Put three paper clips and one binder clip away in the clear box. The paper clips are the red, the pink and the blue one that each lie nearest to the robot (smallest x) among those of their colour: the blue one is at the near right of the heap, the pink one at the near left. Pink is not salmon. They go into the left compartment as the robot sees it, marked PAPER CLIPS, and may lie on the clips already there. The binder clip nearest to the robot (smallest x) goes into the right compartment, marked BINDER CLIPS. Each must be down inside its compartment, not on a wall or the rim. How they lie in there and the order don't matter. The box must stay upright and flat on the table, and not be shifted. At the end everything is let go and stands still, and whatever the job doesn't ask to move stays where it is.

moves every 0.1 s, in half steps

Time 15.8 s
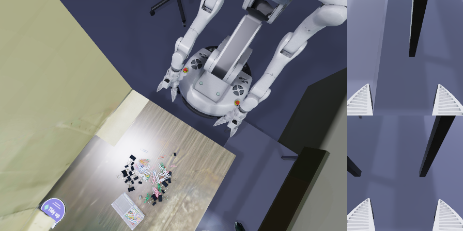C580 R480812341473586457416501555119e555708435 L579816281473587459417501556119e652708372 E500536

R504500514 L500488500500506500460 B500500501 E500498
R510502525502500499500 L500478500500510500460
R522508555505500497500 L500456500500522500460
R528510578508500494500 L499440503501532497460
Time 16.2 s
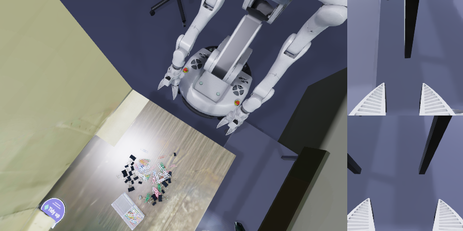C580 R483813347474587458416501555119e557708440 L578809281468587462424500565053e658706368 E500536

R539514604512500492500 L504422499501540497460
R545516617512500492500 L503412498501546497473
R550518625513500491500 L503406493498548497487
R553518626513500491500 L499404491498548497500
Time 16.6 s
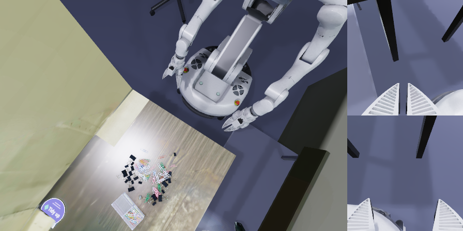C580 R491815369478591466416500555119e562705452 L577792282458587475449500586012e671698353 E500536

R550516625512500492500 L496406491498548497500
R551516627512500492500 L495406489498546497500
R550516625513500491500 L491406489498546497500
R551514622512500489500 L485402488499548498500
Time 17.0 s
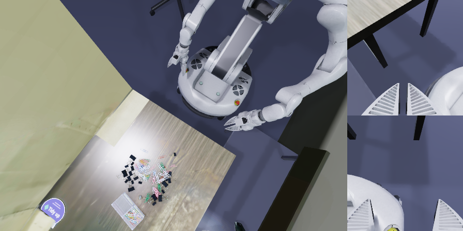C580 R500818394483595473416500555119e568699465 L574774283453588492480499598012e678683334 E500536

R551514622511500491500 L482402483496546491500
R552514624512500492500 L482404481492542481500
R550514621512500492500 L478396474488540479500
R549512619512500492500 L476388463487540480500
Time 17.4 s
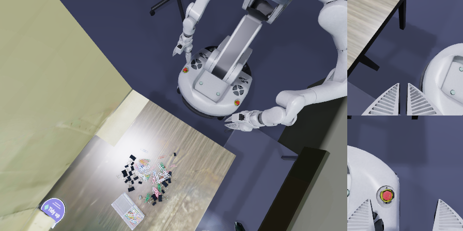C580 R510821418488598481416500555119e572691476 L571758286465593506513499599012e672665313 E500536

R547512620512500492500 L469386461487538480500
R549512619512500492500 L462384458485538481500
R545510610510500493500 L457386457487534484500e424390430
R542510599509500492500 L454394461489532488500e427374441
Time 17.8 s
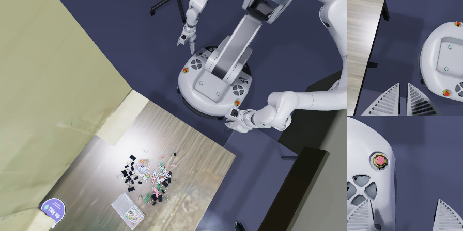C580 R518823440493599489416500555119e575683484 L567742285483598509539498592012e658646298 E500536

R532508580507500493500 L458404466490526492500
R525506565507500496500 L458414466489522495500
R517504544 L472444483492516496500
R513502530 L476456485494510499500
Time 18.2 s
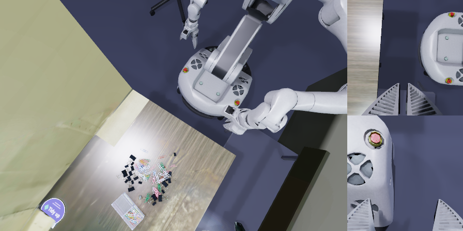C580 R523824452495600493416500555119e576679488 L562730281489599507551500586012e648630292 E500536

R504500514 L487478494
R503500505 L493490497
hold
hold
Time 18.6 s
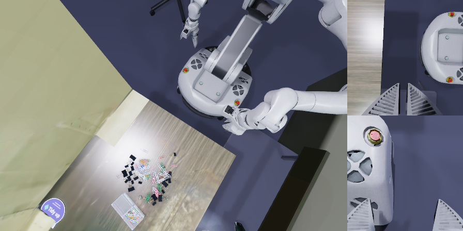C580 R523824453495600493416500555119e576679488 L561728280489599506552501585012e646627292 E500536

Le496470501
Le491440501
L493484486e488424503
L494486487e484420506
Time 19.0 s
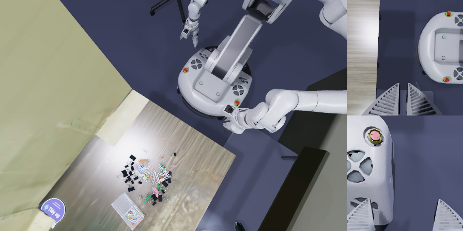C580 R523824453496600493416500555119e576678488 L562730282491599508553498585012e644619292 E500536

L493486486e479416509
L491482482495500503500e476410514
L493484483495498503500e471406517
L497490485497496502500e467406522
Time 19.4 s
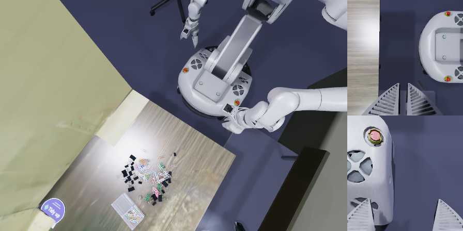C580 R523824453496600492416500555119e576678488 L560729282490599507555499584012e640607294 E500536

L504494488498494501500e460406527
L506496487498494501500e455404533
L503492483497494502500e448404537
L502490482497494502500e446410541
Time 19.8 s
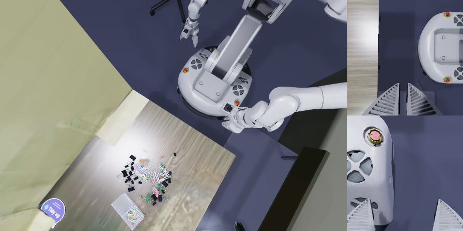C580 R523824453496600492416500555119e576678488 L560729283490599508555499583012e633595297 E500536

L505492479497494502500e447424540
L507494478496494501500
L508494480497492502500
L513502487500492500500
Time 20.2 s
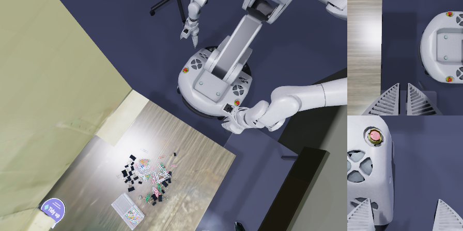C580 R523824453496600492416500555119e576678488 L560728281490599506555500584012e629589300 E500536

L510502493
L508504494
L509504496
L506502498
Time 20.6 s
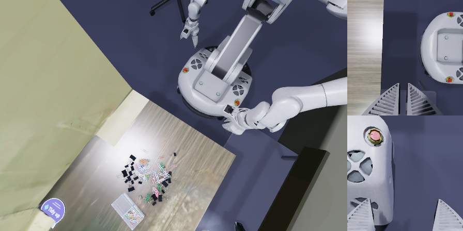C580 R523824453496600492416500555119e576678488 L560728280489599506553500585012e627587301 E500536

L504502499
hold
hold
B505499500
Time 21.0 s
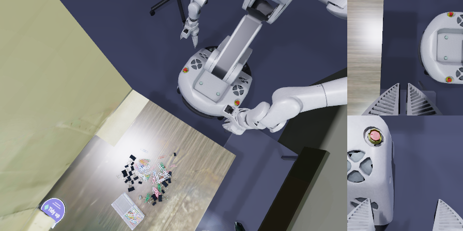C580 R523824453496600492416500555119e576678488 L561728280490599506553500585012e627586301 E500536

B510498500
B515497500
B519496501
B521495500
B521495500
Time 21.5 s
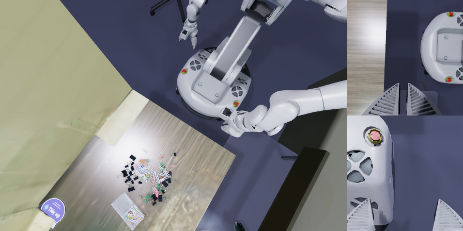C580 R521824450496600492416500555119e574678485 L558728278490599506553500585012e624586299 E500536

B521495501
B521495501
B521495500
B522495500
